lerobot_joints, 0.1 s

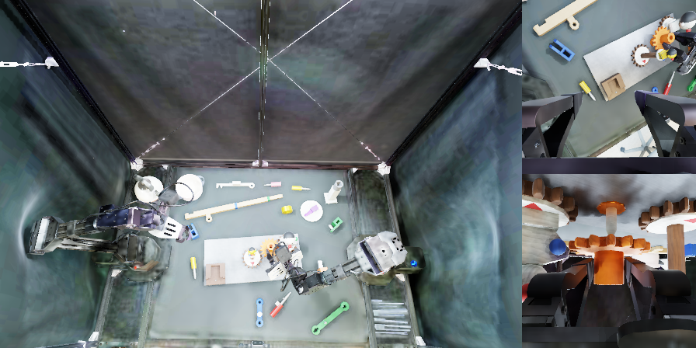R joints 23 17 32 103 -62 -47, 23 -51 77, 72 49 -49, -56 83 -1, 31. L joints 7 -43 27 1 83 -66, 23 265 280, 6 -40 -92, -33 -88 36, 60. Camera -232 12 1256, 45 -1 -90, 1 -100 2
{"right_j1.pos": 22.6, "right_j2.pos": 16.5, "right_j3.pos": 32.2, "right_j4.pos": 102.8, "right_j5.pos": -61.5, "right_j6.pos": -46.9, "right_grip.pos": 51, "left_j1.pos": 6.6, "left_j2.pos": -43.2, "left_j3.pos": 27.3, "left_j4.pos": 0.9, "left_j5.pos": 82.5, "left_j6.pos": -66.1, "left_grip.pos": 99}

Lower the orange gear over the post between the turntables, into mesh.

{"right_j1.pos": 22.7, "right_j2.pos": 15.9, "right_j3.pos": 32.5, "right_j4.pos": 102.5, "right_j5.pos": -60.8, "right_j6.pos": -47.1, "right_grip.pos": 46, "left_j1.pos": 6.3, "left_j2.pos": -41.5, "left_j3.pos": 28.0, "left_j4.pos": 0.6, "left_j5.pos": 82.5, "left_j6.pos": -66.3, "left_grip.pos": 100}
